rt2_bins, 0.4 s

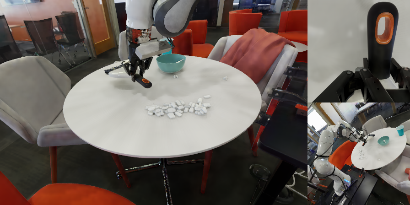R 690 220 82, 22 -2 -98, 14 99 1, 37. Camera 184 625 371, 60 -58 -55, -73 -68 -7

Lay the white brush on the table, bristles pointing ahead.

0 132 135 106 128 129 142 255
